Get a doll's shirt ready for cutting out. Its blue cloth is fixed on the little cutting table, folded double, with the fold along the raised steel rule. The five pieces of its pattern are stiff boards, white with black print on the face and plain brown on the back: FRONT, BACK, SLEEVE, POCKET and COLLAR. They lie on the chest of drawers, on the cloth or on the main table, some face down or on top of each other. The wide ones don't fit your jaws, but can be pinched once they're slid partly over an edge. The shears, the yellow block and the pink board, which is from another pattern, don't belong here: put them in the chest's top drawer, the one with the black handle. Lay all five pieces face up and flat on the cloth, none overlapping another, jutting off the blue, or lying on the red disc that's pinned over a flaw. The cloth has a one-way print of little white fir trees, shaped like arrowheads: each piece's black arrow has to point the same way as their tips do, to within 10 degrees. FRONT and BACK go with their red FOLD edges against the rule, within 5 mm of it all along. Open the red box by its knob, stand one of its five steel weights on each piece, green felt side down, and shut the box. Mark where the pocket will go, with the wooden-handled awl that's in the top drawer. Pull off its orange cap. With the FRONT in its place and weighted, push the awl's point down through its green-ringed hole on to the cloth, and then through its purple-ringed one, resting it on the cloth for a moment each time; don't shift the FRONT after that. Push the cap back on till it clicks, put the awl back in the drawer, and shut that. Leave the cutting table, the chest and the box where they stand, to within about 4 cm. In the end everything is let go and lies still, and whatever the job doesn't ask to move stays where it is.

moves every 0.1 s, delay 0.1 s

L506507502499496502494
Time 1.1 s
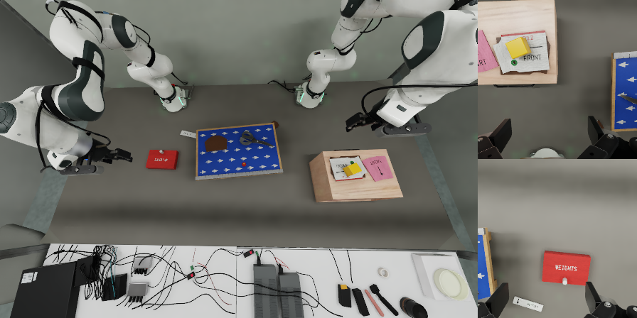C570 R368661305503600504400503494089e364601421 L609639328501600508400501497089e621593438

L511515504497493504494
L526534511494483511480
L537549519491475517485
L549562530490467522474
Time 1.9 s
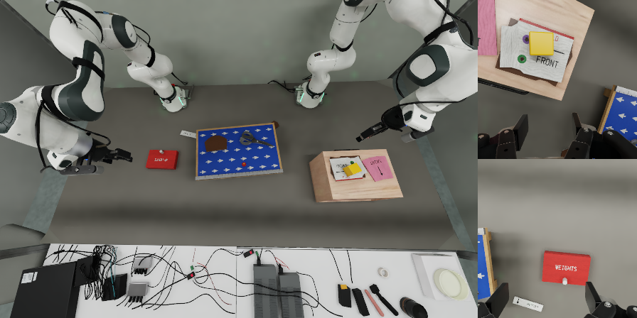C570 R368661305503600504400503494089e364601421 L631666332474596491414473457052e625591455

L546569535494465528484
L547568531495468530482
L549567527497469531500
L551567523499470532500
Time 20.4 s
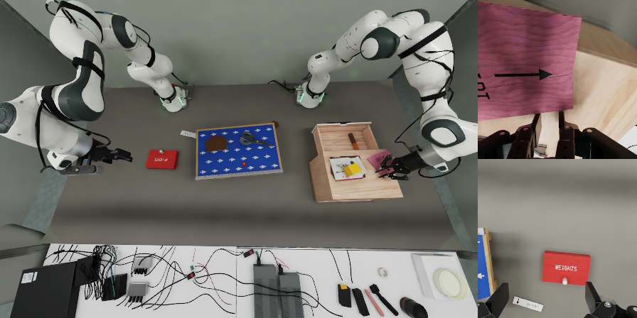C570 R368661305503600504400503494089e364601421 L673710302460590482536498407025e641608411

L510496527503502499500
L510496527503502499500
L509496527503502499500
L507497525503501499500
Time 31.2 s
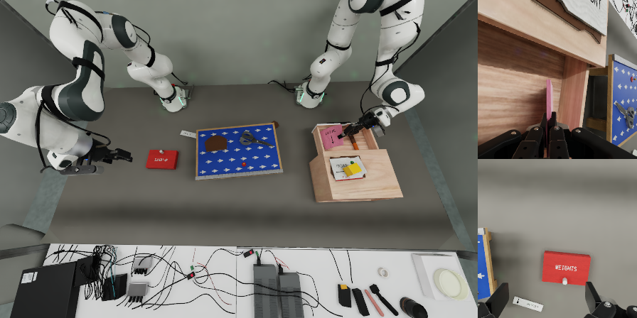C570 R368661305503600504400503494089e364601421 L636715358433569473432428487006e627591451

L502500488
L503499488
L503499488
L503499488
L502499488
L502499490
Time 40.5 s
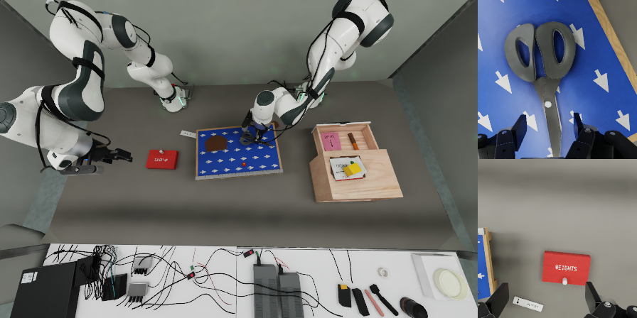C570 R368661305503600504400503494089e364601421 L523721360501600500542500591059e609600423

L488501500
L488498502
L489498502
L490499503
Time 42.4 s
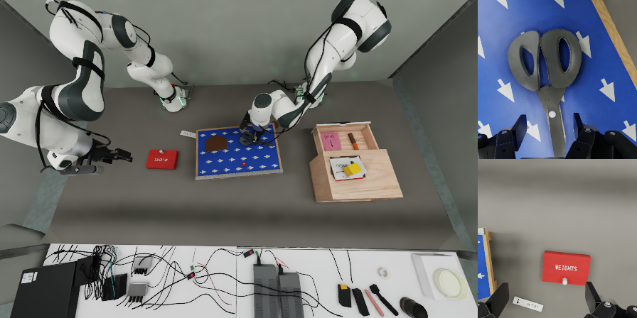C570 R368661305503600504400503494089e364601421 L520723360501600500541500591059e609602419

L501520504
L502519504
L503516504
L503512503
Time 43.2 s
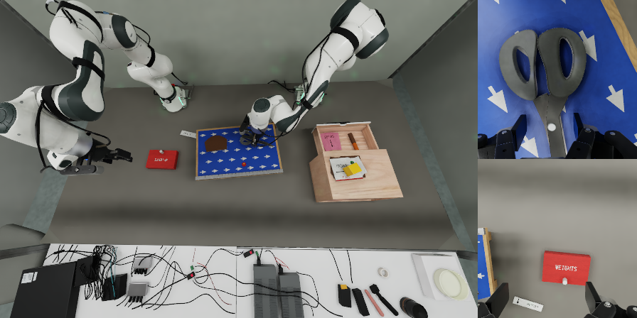C570 R368661305503600504400503494089e364601421 L519729360500600501541499591059e608605415

L504503503499499500489
L504502503499500500489
L504501502499500500483
L504500502499500500493
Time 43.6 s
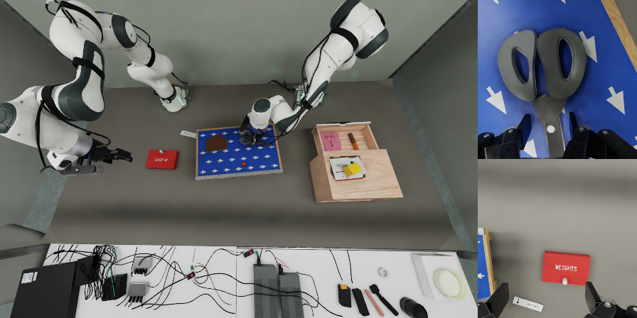C570 R368661305503600504400503494089e364601421 L519730361500600501540500592049e608605416

L504500502499500500460
L504501501500500500460
L504501501500500500461
L500500500
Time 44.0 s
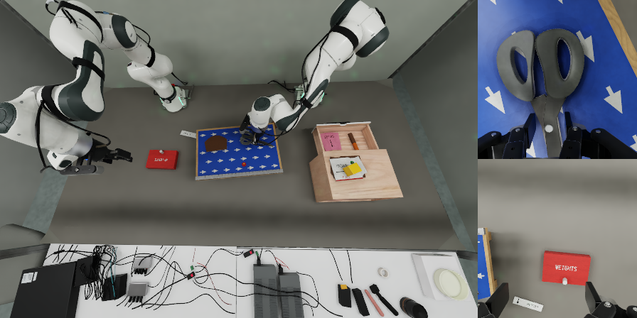C570 R368661305503600504400503494089e364601421 L519730361500600500541500591038e608604416

hold
hold
L500500500500500500514
L502501500500500500463
L504503500501500500463
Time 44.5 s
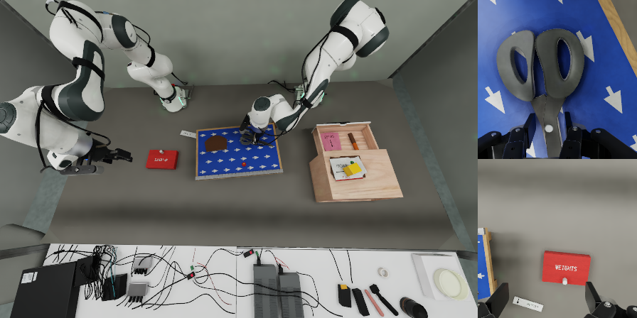C570 R368661305503600504400503494089e364601421 L519730361500600500541500591041e608604417

L503502500501500500460
L503503499501500500463
L503503499501500500463
L503503499501500500463
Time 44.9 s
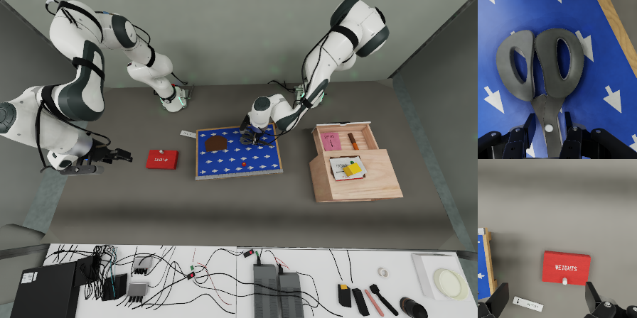C570 R368661305503600504400503494089e364601421 L519730361500600500541500591038e608604417

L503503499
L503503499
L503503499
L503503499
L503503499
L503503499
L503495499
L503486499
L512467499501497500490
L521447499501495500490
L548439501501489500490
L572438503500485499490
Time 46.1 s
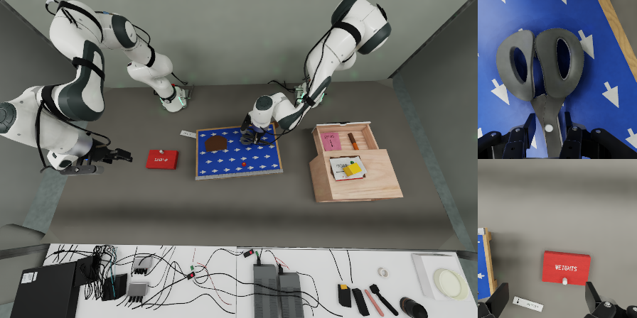C570 R368661305503600504400503494089e364601421 L521724360498600501536500593038e609602421

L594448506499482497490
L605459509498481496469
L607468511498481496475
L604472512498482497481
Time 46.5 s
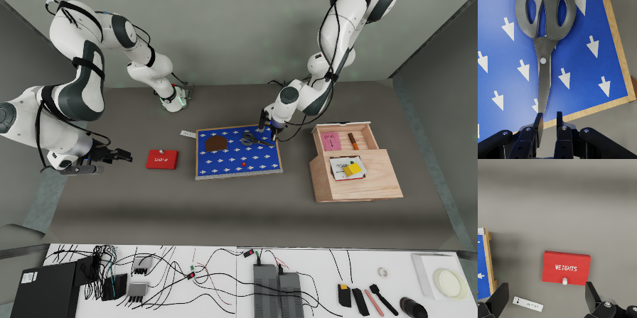C570 R368661305503600504400503494089e364601421 L545711359499600502518499598017e610593444

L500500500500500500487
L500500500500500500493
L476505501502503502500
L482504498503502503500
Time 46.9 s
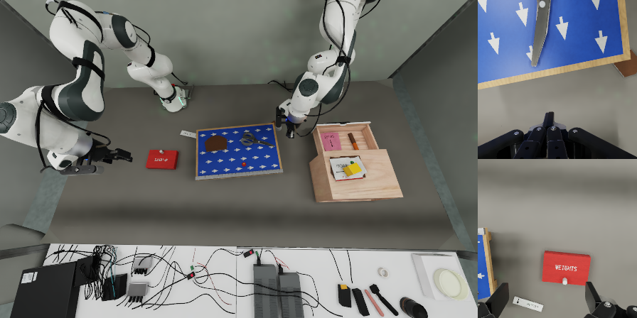C570 R368661305503600504400503494089e364601421 L561708360503600498509502600001e607592460

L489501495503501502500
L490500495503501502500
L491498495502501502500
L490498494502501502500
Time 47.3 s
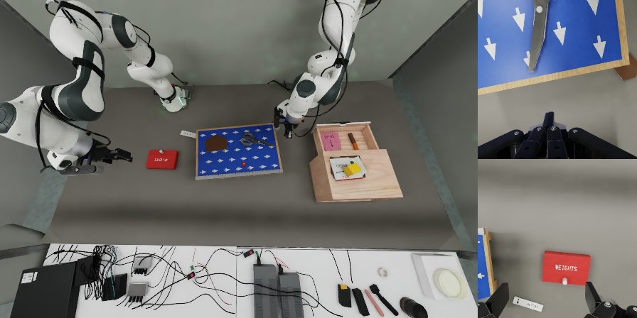C570 R368661305503600504400503494089e364601421 L560709360503600499509501600001e607592459

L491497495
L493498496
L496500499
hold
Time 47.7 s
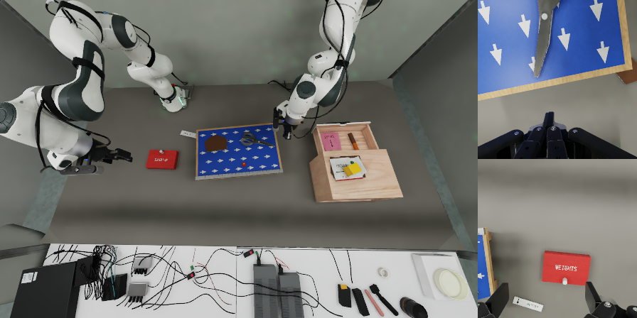C570 R368661305503600504400503494089e364601421 L558708358501600499510501600001e608592456

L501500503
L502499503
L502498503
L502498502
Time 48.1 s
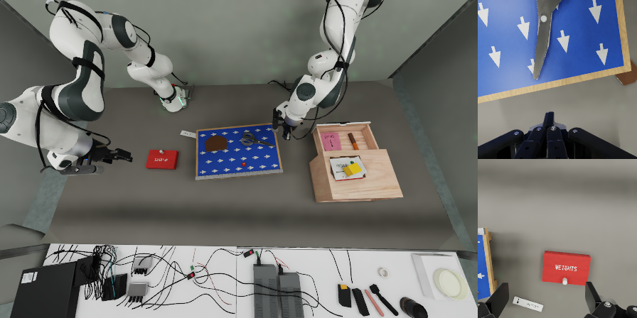C570 R368661305503600504400503494089e364601421 L557709358500600501510499599001e608592455

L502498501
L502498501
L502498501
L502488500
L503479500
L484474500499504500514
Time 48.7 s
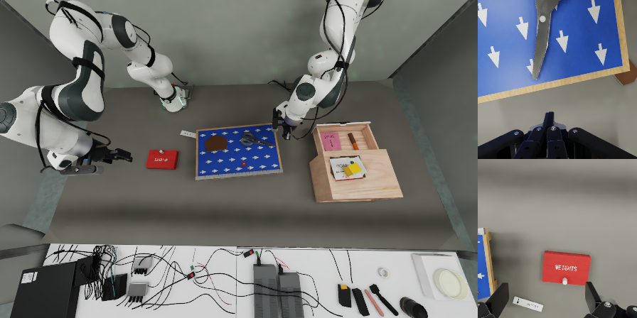C570 R368661305503600504400503494089e364601421 L557708359501600501510499599001e608592455

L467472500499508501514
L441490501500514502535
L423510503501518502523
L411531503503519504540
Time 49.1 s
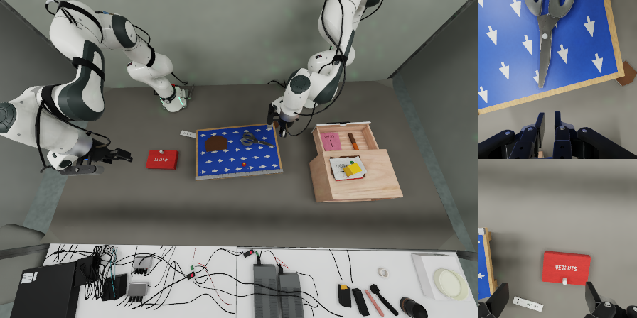C570 R368661305503600504400503494089e364601421 L549701358503600498519501598023e608593454

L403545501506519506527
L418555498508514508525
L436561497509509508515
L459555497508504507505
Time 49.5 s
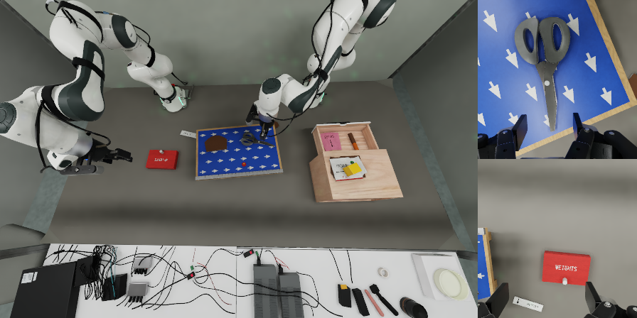C570 R368661305503600504400503494089e364601421 L528709360504600497537502593060e609595436

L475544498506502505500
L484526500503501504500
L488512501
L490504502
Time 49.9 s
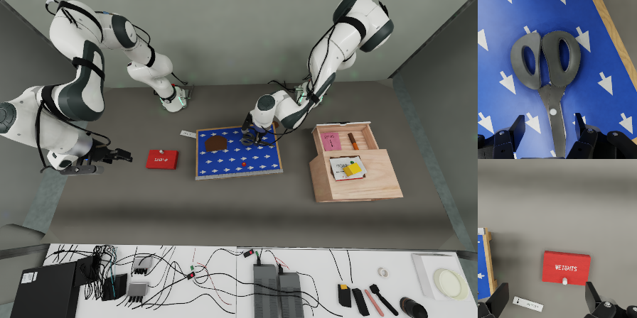C570 R368661305503600504400503494089e364601421 L522721359499600503539497592063e610602420

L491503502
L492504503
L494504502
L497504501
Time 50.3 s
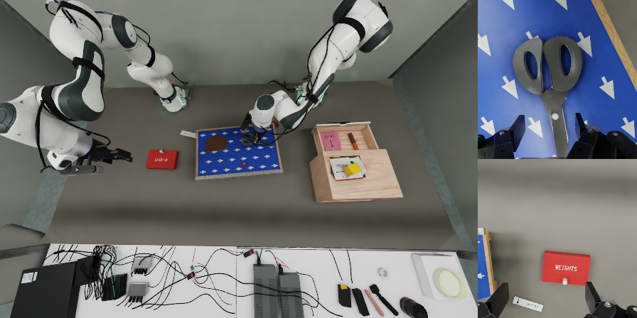C570 R368661305503600504400503494089e364601421 L520721359498600503539498592063e610602419

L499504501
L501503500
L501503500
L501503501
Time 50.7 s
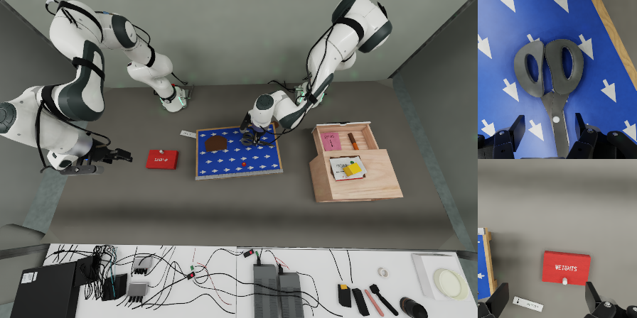C570 R368661305503600504400503494089e364601421 L519721359498600502539499592063e609602419

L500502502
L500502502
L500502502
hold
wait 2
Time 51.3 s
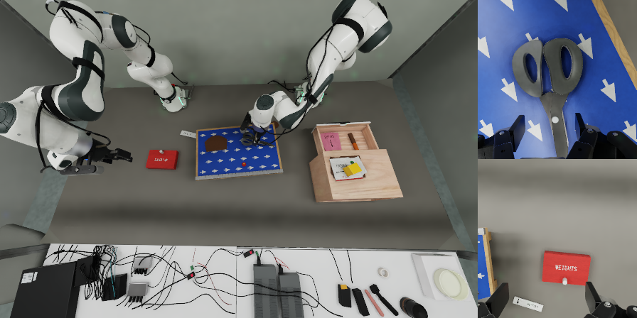C570 R368661305503600504400503494089e364601421 L520722359498600502539499592063e609602419

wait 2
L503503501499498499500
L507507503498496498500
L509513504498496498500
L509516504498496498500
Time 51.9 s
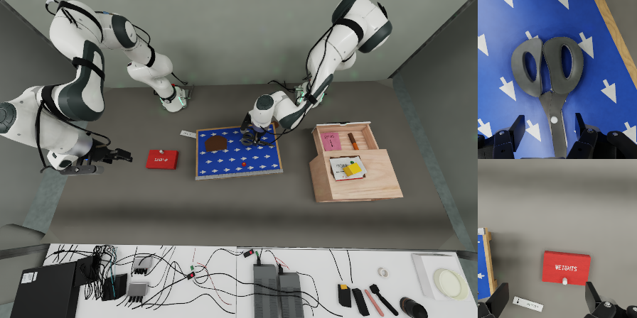C570 R368661305503600504400503494089e364601421 L520723360499600502537499593063e609602419

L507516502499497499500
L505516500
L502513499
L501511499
